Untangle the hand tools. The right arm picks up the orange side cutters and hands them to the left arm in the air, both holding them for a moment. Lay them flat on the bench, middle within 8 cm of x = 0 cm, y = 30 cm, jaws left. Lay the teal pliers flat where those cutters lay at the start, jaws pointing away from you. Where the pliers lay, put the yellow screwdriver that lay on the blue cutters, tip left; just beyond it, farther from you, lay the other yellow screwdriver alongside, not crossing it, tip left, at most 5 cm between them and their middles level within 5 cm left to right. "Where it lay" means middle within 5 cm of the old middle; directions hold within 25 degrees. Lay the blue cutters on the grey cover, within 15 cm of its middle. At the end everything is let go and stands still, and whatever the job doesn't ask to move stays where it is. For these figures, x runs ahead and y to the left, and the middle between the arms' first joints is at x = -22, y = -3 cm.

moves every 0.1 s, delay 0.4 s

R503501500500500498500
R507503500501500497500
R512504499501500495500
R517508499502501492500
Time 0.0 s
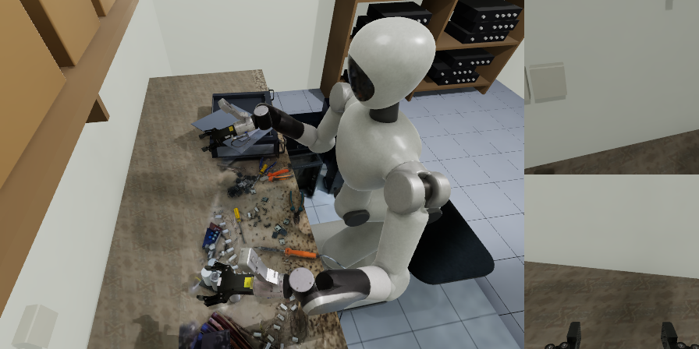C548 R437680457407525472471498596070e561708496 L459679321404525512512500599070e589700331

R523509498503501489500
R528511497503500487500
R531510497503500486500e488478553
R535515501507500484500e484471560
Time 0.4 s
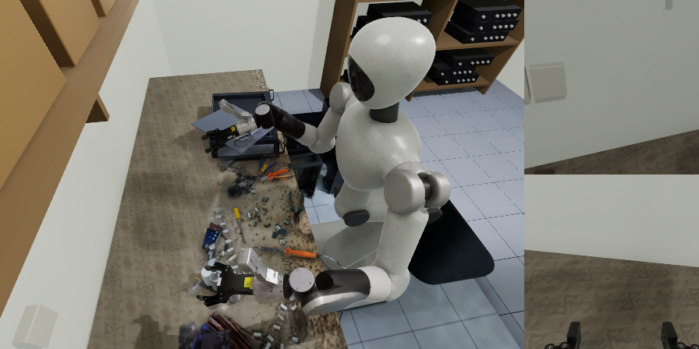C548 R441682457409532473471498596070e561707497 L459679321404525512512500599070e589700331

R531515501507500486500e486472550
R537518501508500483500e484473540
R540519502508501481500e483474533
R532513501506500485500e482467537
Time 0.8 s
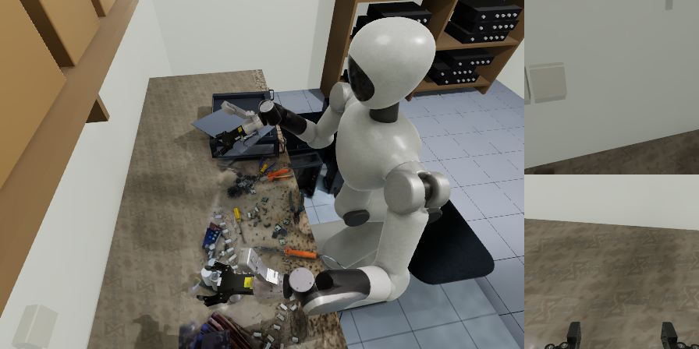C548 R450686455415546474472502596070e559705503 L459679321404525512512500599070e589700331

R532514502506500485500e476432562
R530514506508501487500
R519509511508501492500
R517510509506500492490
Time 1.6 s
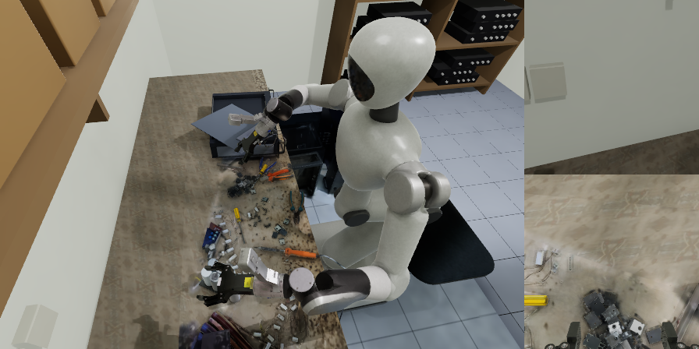C548 R474698455440578482472501596068e546671535 L459679321404525512512500599070e589700331

R520523508503501490500
R519524509503501490494e499488503
R520527510504500490494e500490503
R519528511504501490500
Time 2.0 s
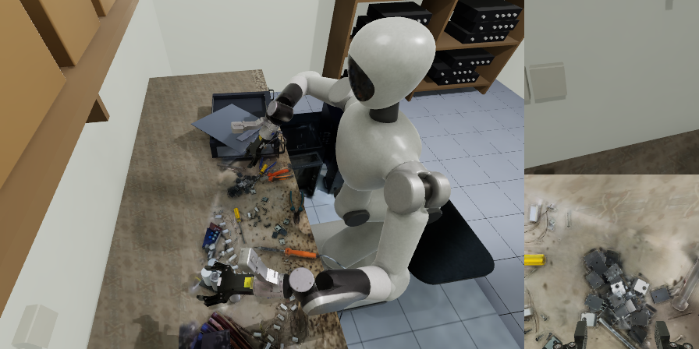C548 R483707457453587486473501596058e544661539 L459679321404525512512500599070e589700331

R512517505502501493500
R512517505501501494500
R515521506502500493500e500494501
R516522508502500492500e499493501
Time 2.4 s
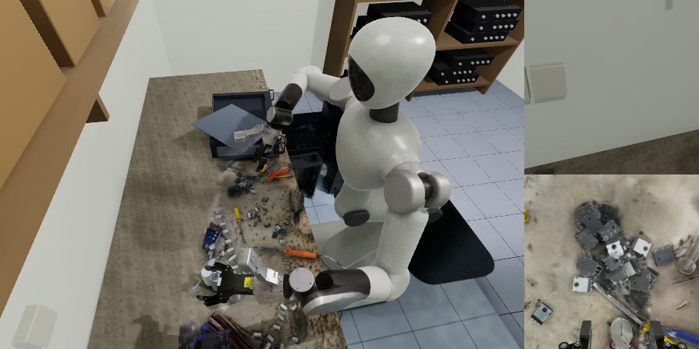C548 R492717460466594491474500597051e544657540 L459679321404525512512500599070e589700331

R508512506501500495500
R507510504501500496500
R508511503501500496500
R508511503501500496500
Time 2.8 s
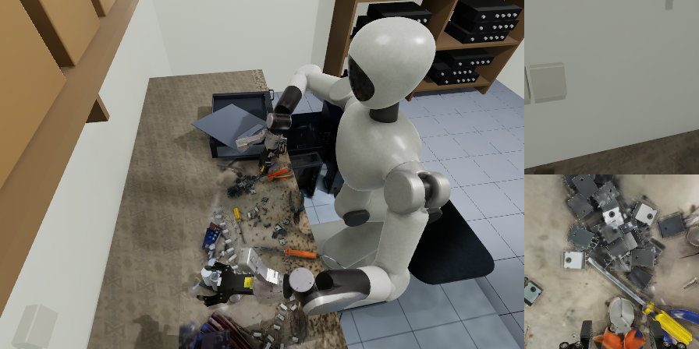C548 R498725462476597493474500597050e544657540 L459679321404525512512500599070e589700331

R507509502501500497500e496494499
R506508501501500497500e495492499
R501503502
R501503502
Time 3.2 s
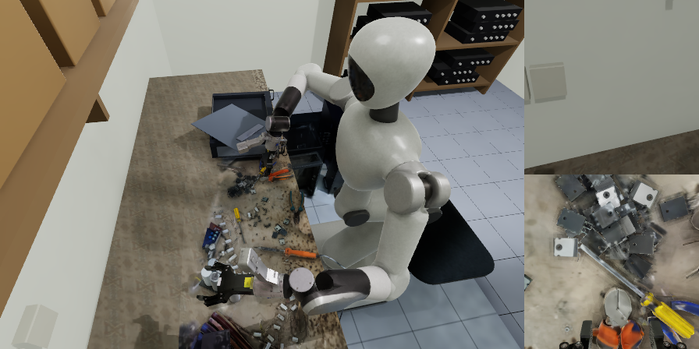C548 R500729464480598495475500597050e545656540 L459679321404525512512500599070e589700331

R504505501500500498500
R506506503501500497500
R504505502
R502503501e497495500
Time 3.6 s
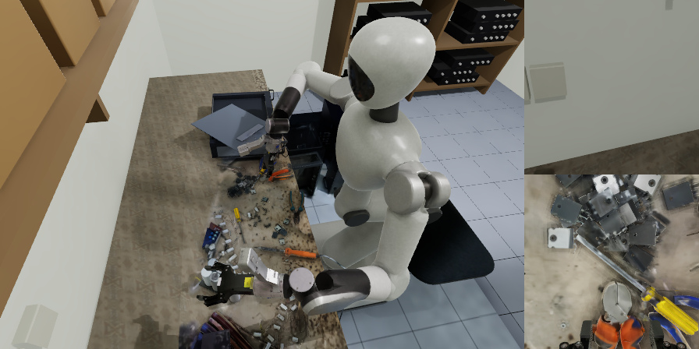C548 R502732465484599496475500597050e543654540 L459679321404525512512500599070e589700331

Re497494500
R498499500
hold
hold
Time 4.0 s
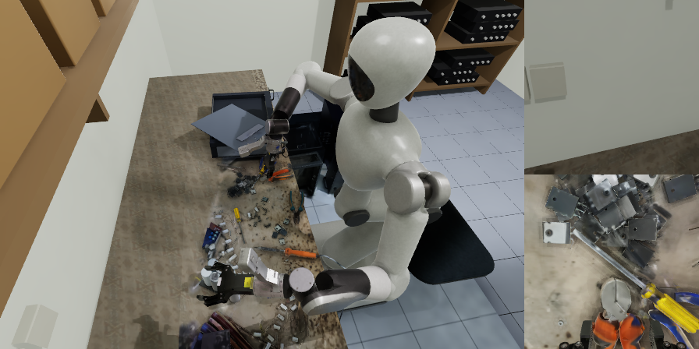C548 R503734465486599496475500597050e543655540 L459679321404525512512500599070e589700331

hold
hold
R503500501500500499507
R506501502500499499507
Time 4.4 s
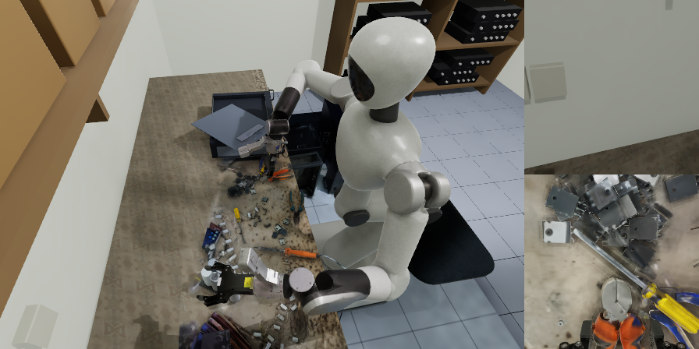C548 R504734465486599496475500597050e543653540 L459679321404525512512500599070e589700331

R507502502500499499505
R508503502500499499500
R508502502501498499500
R505502502
R505502502500499500508e500492501
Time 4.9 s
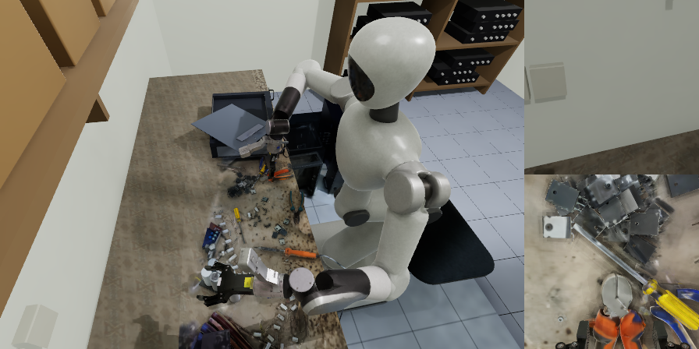C548 R505734466487599496474500597056e543653540 L459679321404525512512500599070e589700331

R507502502500499499508e500491502
R505500503501499500505
R505501502
R506502503500499499500
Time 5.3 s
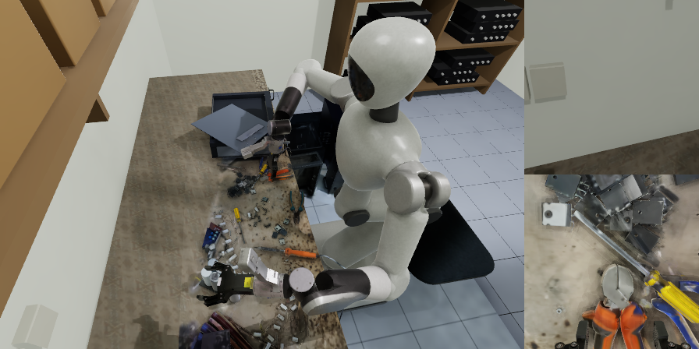C548 R507735466488599497473500596056e544653540 L459679321404525512512500599070e589700331

R505501502
R505502502500499499506
R507503502500498499506
R508504502
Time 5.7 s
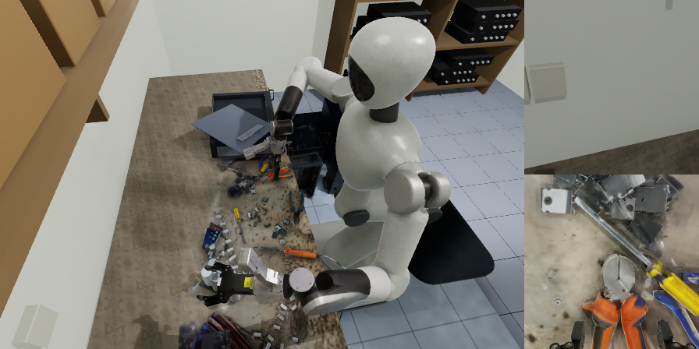C548 R510736467489599497471500596064e544651541 L459679321404525512512500599070e589700331

R508504502501499499500
R506503502e499495500
R503505501e498495500
R499505500
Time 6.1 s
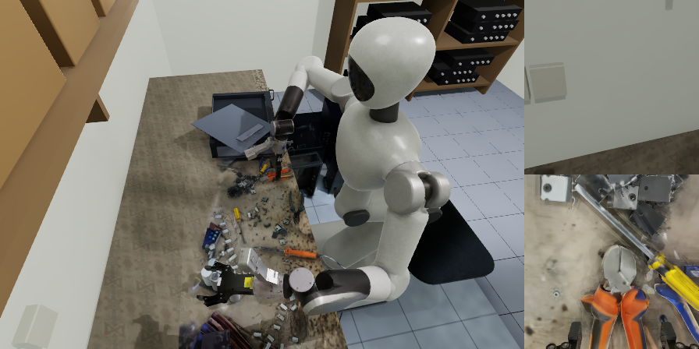C548 R512736468491600497470500595068e545650542 L459679321404525512512500599070e589700331

R499506500
R500507500
R501508500
R501506499
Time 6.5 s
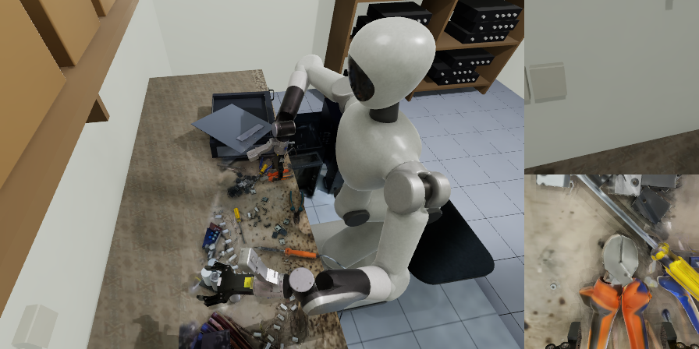C548 R514738468492600498469500595069e545649542 L459679321404525512512500599070e589700331

R501504499
R500504500
R500505500
R501506500
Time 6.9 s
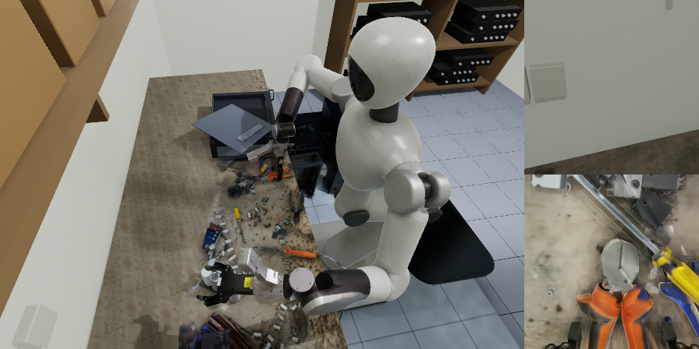C548 R514741468492600498469500595069e544650541 L459679321404525512512500599070e589700331

R501506500
R501505500
R500505500
R500505500
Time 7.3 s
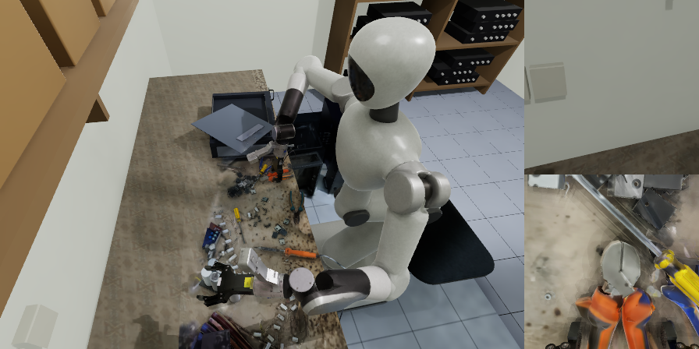C548 R514742468491600498469500595069e544651541 L459679321404525512512500599070e589700331

R501505500
R501506500
R500500500
hold
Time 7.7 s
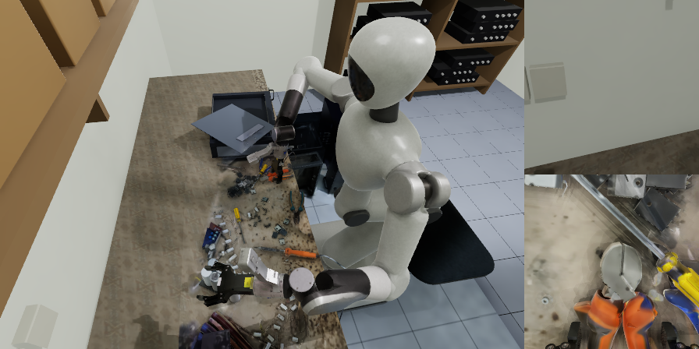C548 R514744468492600497469500595069e544651541 L459679321404525512512500599070e589700331

R500499500
hold
R500498500
R500496500
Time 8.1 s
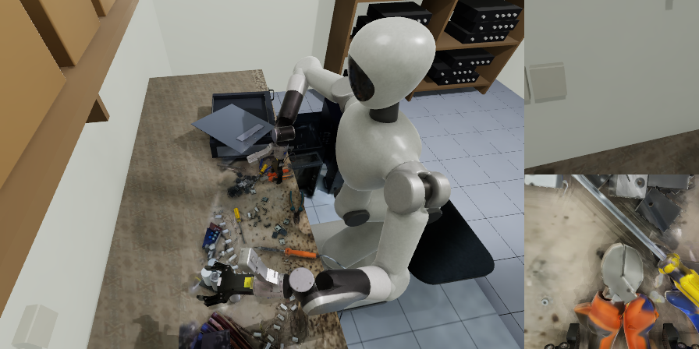C548 R514745468491600497469500595071e544651541 L459679321404525512512500599070e589700331

R500496500500500500460
R499498500500500501460
R499499500500500501460
R500499500500500500460
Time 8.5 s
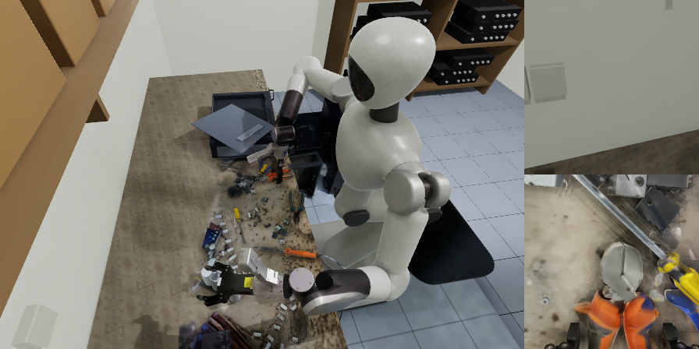C548 R514744468492600498469500595070e543651541 L459679321404525512512500599070e589700331

R500500501500500500460
R499500501500500500460
R499494500
R500488499
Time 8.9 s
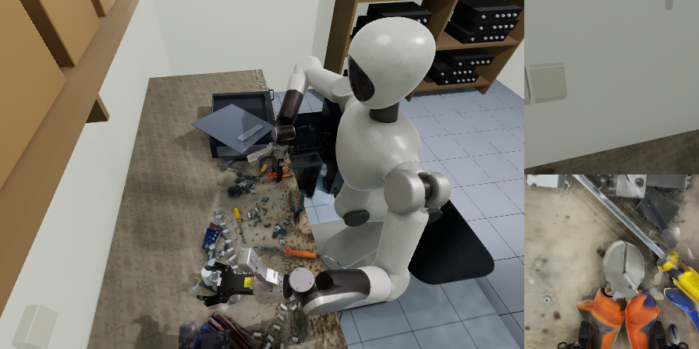C548 R514744468491600497469500595053e544651541 L459679321404525512512500599070e589700331

R499477500
R498470500
R496474500
R497481499
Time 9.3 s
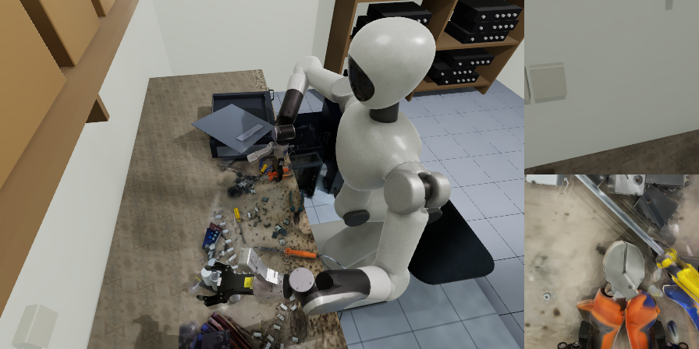C548 R514742468492600498469500595053e544650541 L459679321404525512512500599070e589700331

R499490500
R498496499
hold
hold
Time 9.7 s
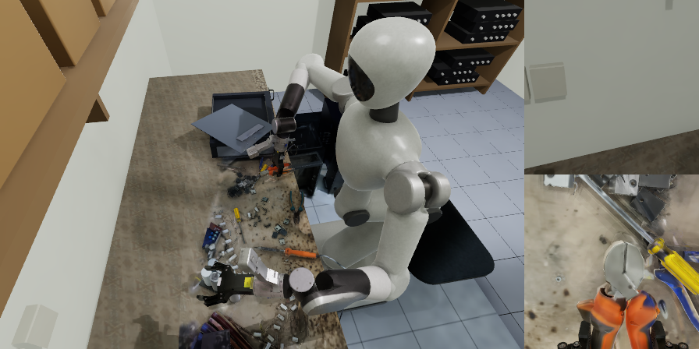C548 R514734468492600498469500595053e546648542 L459679321404525512512500599070e589700331

R495498499500498500490 L501500502499501501500
R491497497500496500490 L502500505497502503500
R486496493499495500490 L505502510495505506500
R484495490498493500490 L508503515493507508500
R482491486496493499490 L510505517491508509500
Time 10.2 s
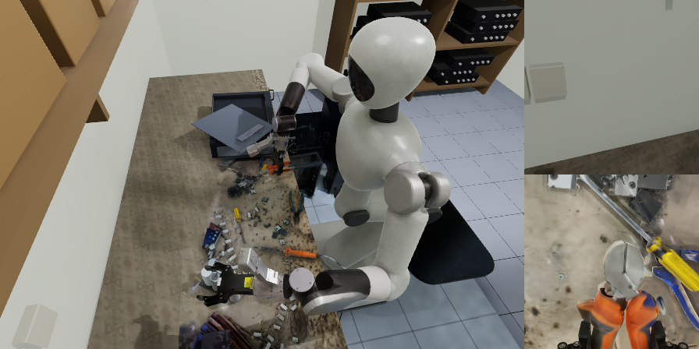C548 R514731468492600498468500595053e546647542 L459679321404524512512500599070e589700331

R482489484494493498490 L511505521490509511500
R482486481491493496490 L511506521490509512500
R484485479490493495490 L511507521490509511500
R487482479489496495490 L511507521489509511500
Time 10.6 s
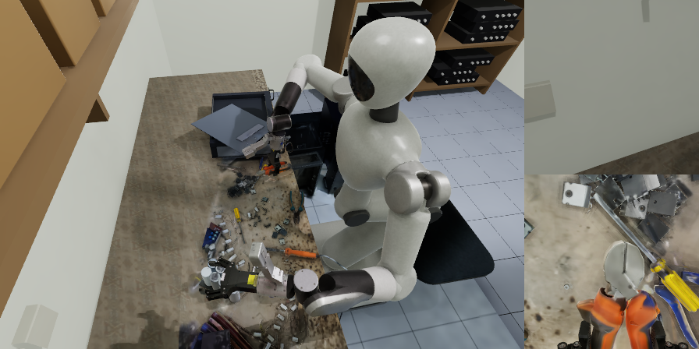C548 R509730465493600495460502592053e542647541 L461678325403515517519510598070e594701332

R493481477486497494490 L511506521489509511500
R495481478486498493490 L511506520490510511500
R496482477486499493490 L511506520490510511500
R499483476485499492490 L510506520490509511500
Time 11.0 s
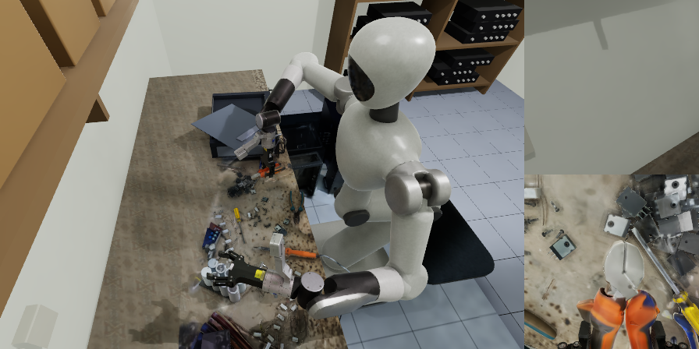C548 R503724457501598481452517586053e538643538 L465679334404500529528530591070e601701332

R499484477485498492490 L510505521490509512500
R499484477485498492490 L510505521489509512500
R499484476485498492490e492497494 L510504520489509512500
R499484477486498492490e490496493 L510503520490510512500
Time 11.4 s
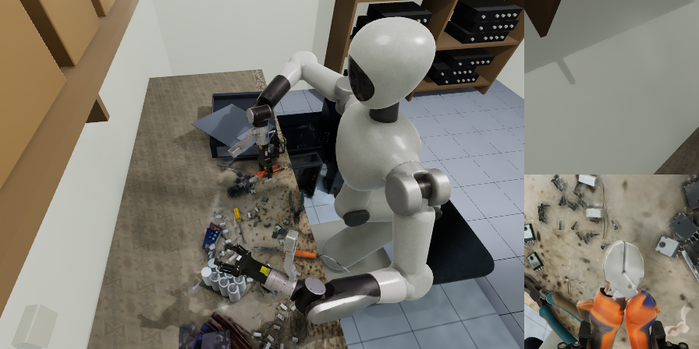C548 R502717447512591461452540578053e537642537 L470679343410489543533549581070e604701332

R498483478486498493490 L510503520490510512500
R499482476485498492490 L510503520489509512500
R500483476486498491490 L510502520489509512500
R500484476486498492490e489503489 L509502521490509512500
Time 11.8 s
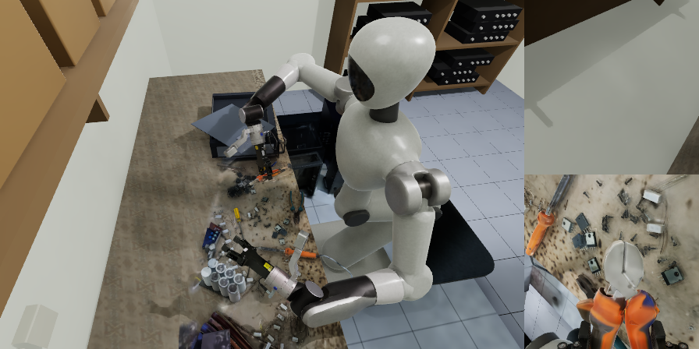C548 R503710437524578442457562565053e535643535 L474681352420481557532567567070e603701332

R500483476485498492490e489503489 L509502521490509512500
R499484477485498492490 L510502521490510512500
R499483476485498492490 L510502520490510513500
R500484476485498491490 L509502520489509513500
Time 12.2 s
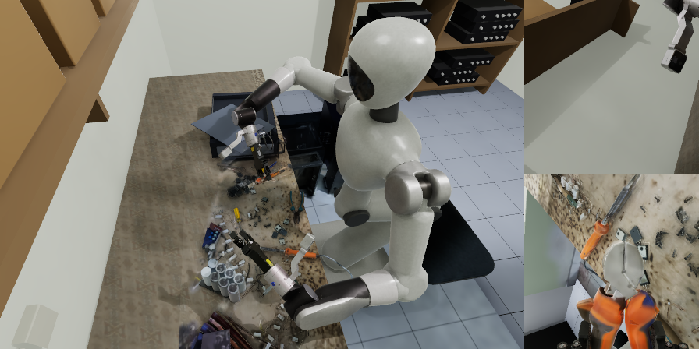C548 R502702427534560428463579549053e531646532 L479682361433478571527582550070e599701331

R500483476485498491490e487505484 L509501521490509512500
R500485478487499492490e487502484 L510500521490509512500
R500487481489498494490 L511504520488510512500e490455444
R500492489493499497490 L509505513491508508500e492464458
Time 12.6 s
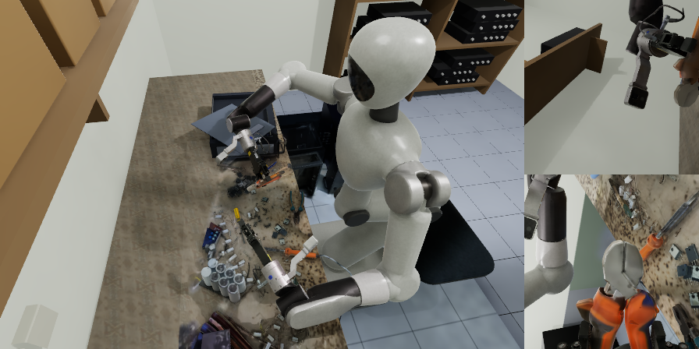C548 R502694418543539418472591529053e526649527 L483683369448480583516593533070e593700330

R500495492495499497490 L510505512491508508500e490475475
R499493492495500497490e493495492 L508505512491507508500
R501494491495499497490e493492492 L506501512494506508500
R500496496 L504500507497503504500
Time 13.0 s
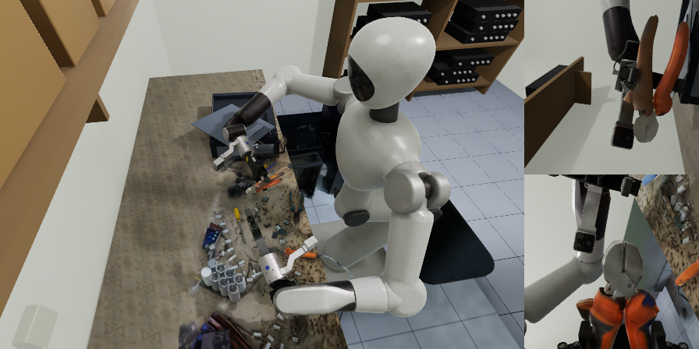C548 R502688410547520414481597512053e522651521 L486683377460482590504598521070e590693320

R500497497 L503500505497502503500
R500497498498500499490 L503501506496503504500e495491493
R500497497 L503498507497503504500e493489492
R500498497e496491495 L504501506496503504500
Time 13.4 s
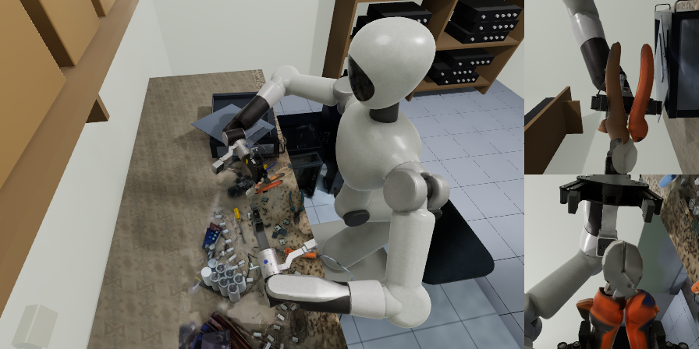C548 R502687407549513414484599506053e520651518 L490684382470488595494599511070e586686314

R500497498e495488496 L503500505497503503500
R500497499 L502498505498502503500e494489493
R500497499 L502499505498502504500e494486490
R501498499 L503502503497502502500
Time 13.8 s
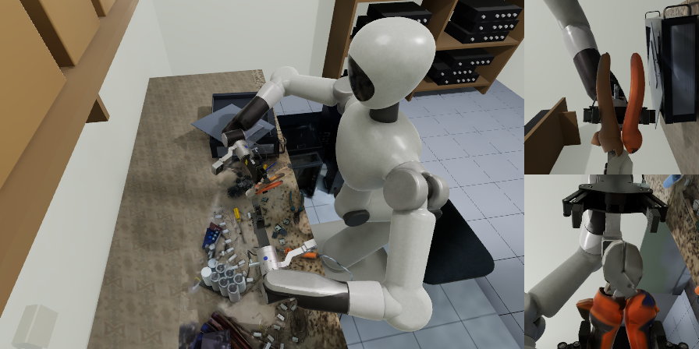C548 R502686406549511413485599504053e519650517 L491685384474492596490599506070e584683312

R500498499
R500498499
hold
hold
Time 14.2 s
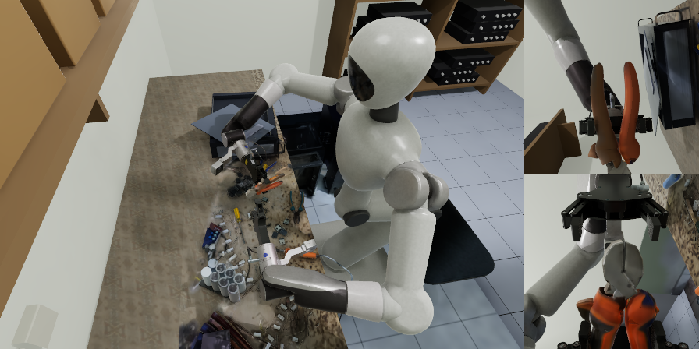C548 R502686406549511414485599504053e518648517 L492685386478494597485599503070e583680310

hold
L499500505
L498500509
L497499517
L496499521e490493498
L497499518e490490496
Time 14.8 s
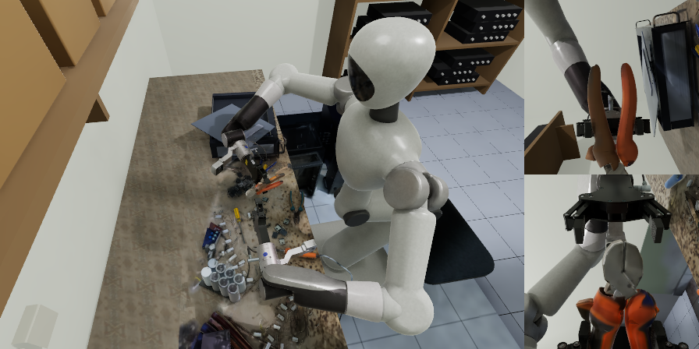C548 R502686406549511414485599504053e518648517 L492685387478495597485599502070e582680310

L498500513
L498499512
L499499512
L499499509e494494498
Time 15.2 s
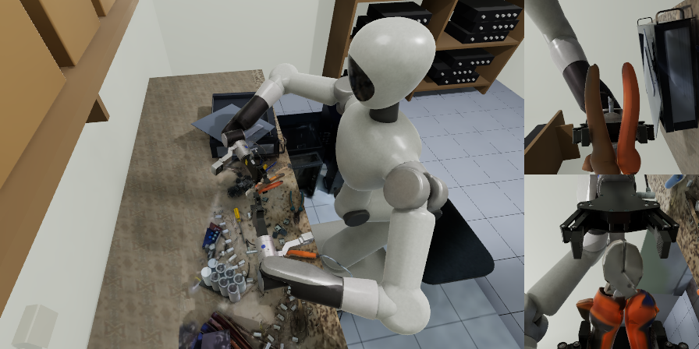C548 R502685406549511413485599504053e518648517 L490685393478494597485599502070e580679310

L499498508e493492497
L499499504
L499500505
L499500507
